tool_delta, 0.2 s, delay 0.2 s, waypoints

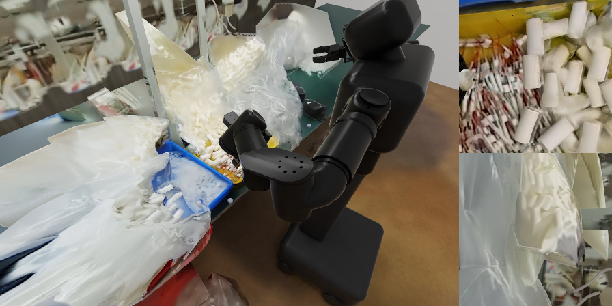R 428 547 1239, -93 27 25, 26 0 96, 94. L 35 701 615, -19 95 24, 78 0 63, 12. Camera 765, 0 72 69, 100 0 0

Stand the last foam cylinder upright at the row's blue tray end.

L481501489483545529495
